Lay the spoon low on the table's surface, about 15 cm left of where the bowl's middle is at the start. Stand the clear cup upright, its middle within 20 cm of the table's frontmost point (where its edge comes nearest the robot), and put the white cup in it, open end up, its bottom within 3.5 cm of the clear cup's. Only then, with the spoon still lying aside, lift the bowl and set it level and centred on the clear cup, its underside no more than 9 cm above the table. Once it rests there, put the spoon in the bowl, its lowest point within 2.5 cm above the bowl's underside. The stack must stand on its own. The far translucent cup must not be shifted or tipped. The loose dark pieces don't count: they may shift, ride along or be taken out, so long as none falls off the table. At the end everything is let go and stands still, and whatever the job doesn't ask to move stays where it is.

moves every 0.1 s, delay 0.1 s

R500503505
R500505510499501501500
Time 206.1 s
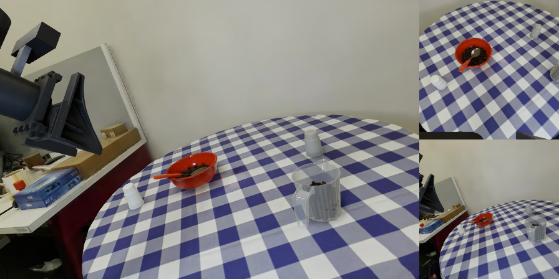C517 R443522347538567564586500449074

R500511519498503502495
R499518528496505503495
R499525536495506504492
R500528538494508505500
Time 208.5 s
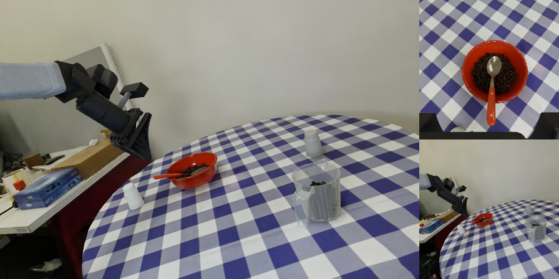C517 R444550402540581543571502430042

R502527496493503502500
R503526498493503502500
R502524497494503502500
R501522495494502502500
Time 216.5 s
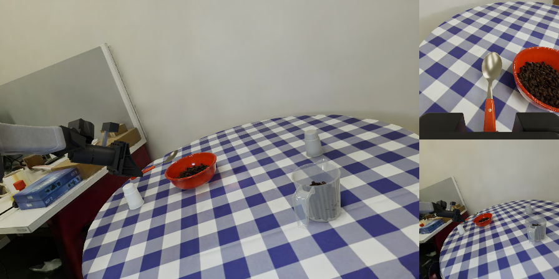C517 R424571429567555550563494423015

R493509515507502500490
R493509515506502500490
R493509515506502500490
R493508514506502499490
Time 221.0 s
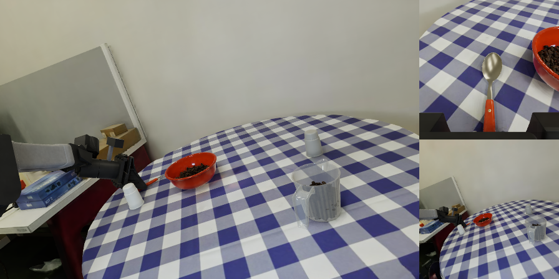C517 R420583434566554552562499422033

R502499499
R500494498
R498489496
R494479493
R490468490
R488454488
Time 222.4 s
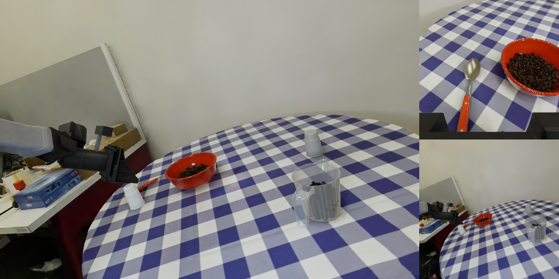C517 R424570419566556550562497422035

R534471477506496497500
R530470479507495497500
R528468479507494497500
R528467480507494496505
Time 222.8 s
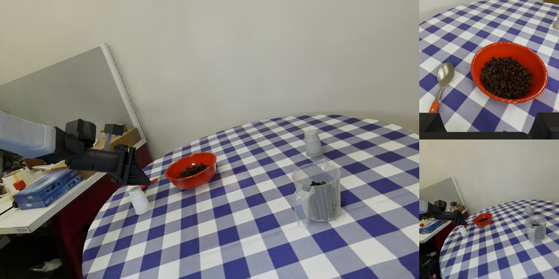C517 R436569408566555551563497422037

R529468480507494496505
R529469479507494496505
R529472477506494496500
R529473476505494496500
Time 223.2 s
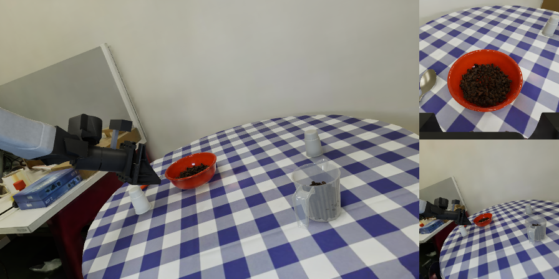C517 R446566399566553554564498423043

R529473477505494495500
R529473476505494495500
R528474476505494495500
R528475475504494495505
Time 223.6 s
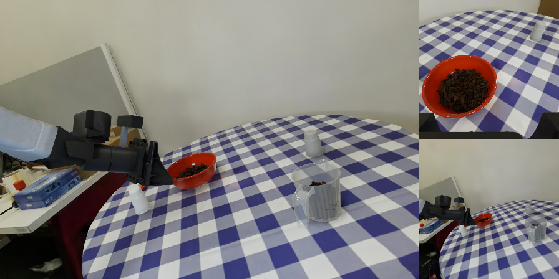C517 R457564390565551556566499425043

R528476475504493495505
R527477474504493495500
R527479473503493495500
R526481473503494495500
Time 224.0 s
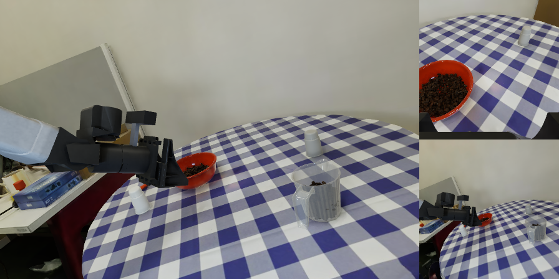C517 R468562380564549558567500426048

R525482473503494495500
R525483472503494495500
R525483472503494495500
R525483472503494495500
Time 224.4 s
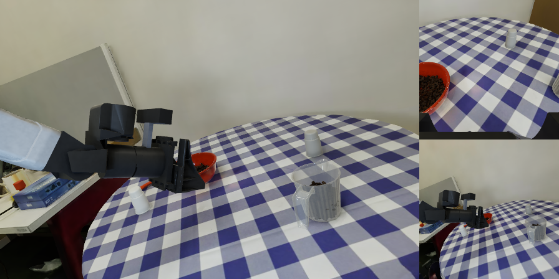C517 R478561370564548560568501427048

R525483473502493494500
R524483473502493494500
R524484473502493494500
R524484472502493495500
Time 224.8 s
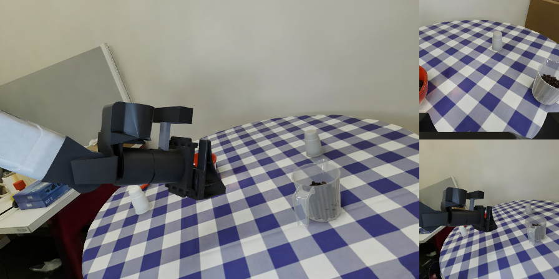C517 R489561359564546562569501428048

R524485472502493495500
R524485473501493495500
R524486474501493494500
R525486476501493494500
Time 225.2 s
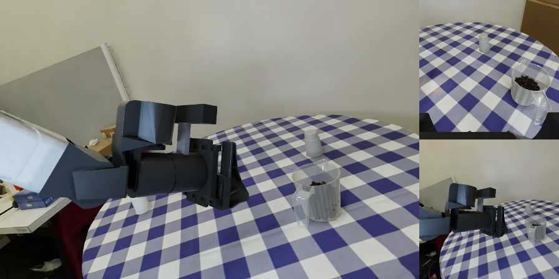C517 R498560348563545563570502429048

R526487477501493495500
R519488488501494495500
R518493491500494496500
R515498493499495497500
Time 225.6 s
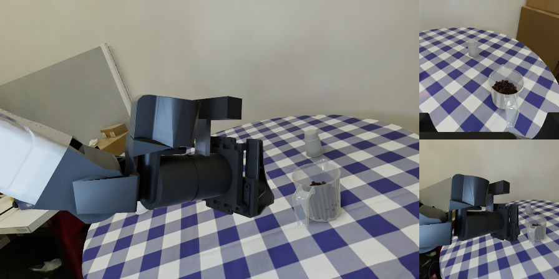C517 R507558339564541565571501430048

R517499493499495498500
R513498494499496498500
R512498493499497498500
R509499496498497499500
